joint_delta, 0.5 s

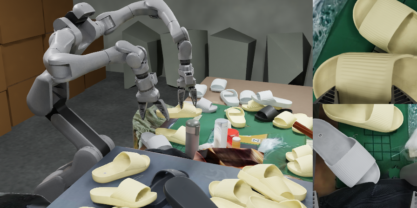R joints 16 -69 -64 -131 18 -59 67, 463 -145 217, 13 31 -94, 99 -4 13, 117. L joints -71 36 139 -99 -83 52 -21, 522 220 159, 9 -2 -100, -89 -45 -7, 67. Camera 1026 -1664 879, -32 88 -34, 94 34 0

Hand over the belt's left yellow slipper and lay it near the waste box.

R871578075721485770617501 L511518584582775312256493
